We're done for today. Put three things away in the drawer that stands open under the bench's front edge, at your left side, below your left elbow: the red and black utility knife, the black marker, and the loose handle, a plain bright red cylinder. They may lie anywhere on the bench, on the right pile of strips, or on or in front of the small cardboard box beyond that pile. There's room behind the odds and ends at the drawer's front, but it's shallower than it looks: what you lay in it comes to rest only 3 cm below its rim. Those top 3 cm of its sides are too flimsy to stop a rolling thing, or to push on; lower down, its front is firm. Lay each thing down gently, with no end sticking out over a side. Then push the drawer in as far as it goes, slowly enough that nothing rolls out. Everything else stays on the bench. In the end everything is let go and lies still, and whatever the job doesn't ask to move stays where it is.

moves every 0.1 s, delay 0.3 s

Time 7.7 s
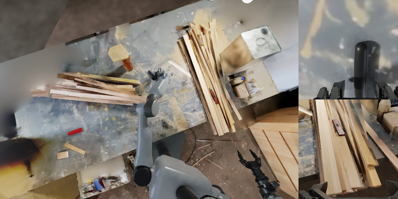C579 R672737203493559580600500508090e624703069 L510796369471586542427509432046e496683270

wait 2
L501500500500500500460
L501500500500500500460
L500500500500500500465
L500500500500500500481
L500500500500500500481
L500500500500500500481
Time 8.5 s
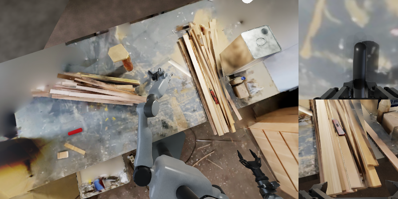C579 R672737203493559580600500508090e624703069 L510796369471586542427508432019e496683270

L500482500
L500465500
L490453490503508501490
L480456476504515503490
L471464461502518504490
L474469457502519504490
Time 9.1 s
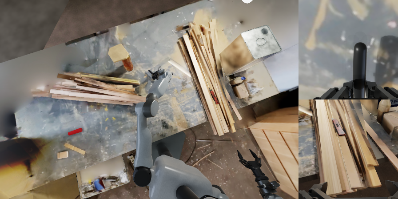C579 R672737203493559580600500508090e624703069 L509787369471585544425509434019e492676268

L472470455502518504490
L472470455502518503490
L471470456502518503490
L470471456502518504490
L470471456502518503490
